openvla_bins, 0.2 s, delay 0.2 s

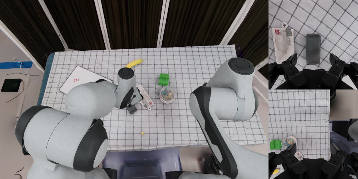R 308 73 791, 3 43 90, -4 90 -42, 85. L -31 71 1056, 1 43 90, -84 49 -23, 80. Camera 1077, -2 -43 -90

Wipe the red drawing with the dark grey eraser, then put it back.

128 128 128 128 128 128 255 128 135 143 128 128 128 240
